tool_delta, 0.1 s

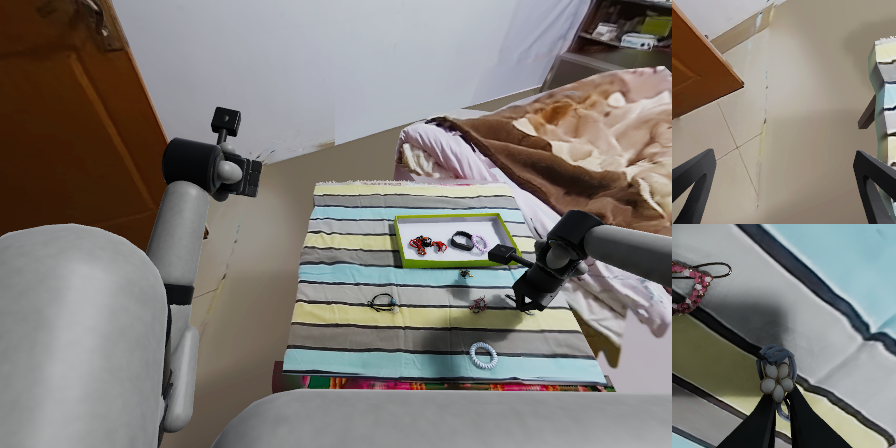R 409 637 367, -1 100 -3, 77 3 63, 8. L -212 416 531, -12 65 75, 98 21 -3, 89. Base. Camera 659, 1 72 69, 100 -1 0

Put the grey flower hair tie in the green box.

R526512472497509509495 L500500500500500500500 B500500500
